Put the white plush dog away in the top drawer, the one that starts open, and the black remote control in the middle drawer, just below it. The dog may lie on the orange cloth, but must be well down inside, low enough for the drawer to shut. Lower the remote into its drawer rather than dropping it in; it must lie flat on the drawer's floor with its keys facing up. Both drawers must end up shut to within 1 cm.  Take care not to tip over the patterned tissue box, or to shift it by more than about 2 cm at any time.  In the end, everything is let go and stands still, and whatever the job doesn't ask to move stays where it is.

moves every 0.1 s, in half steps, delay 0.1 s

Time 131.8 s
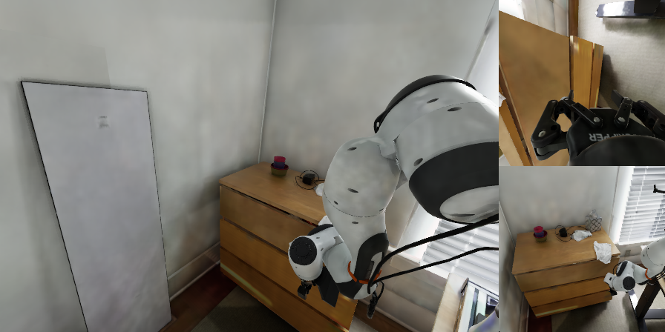C521 R569666390535582546451558435088e563513314

hold
hold
hold
hold
hold
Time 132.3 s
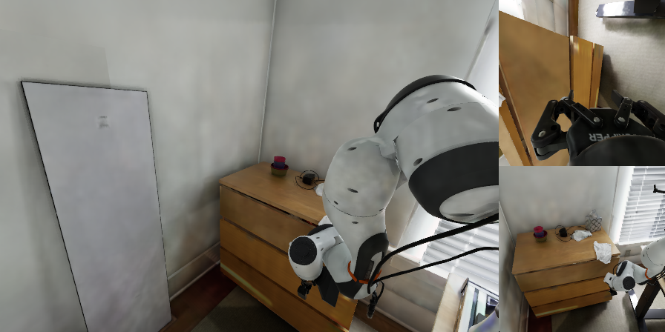C521 R569666390535582546450558435088e563513314

done
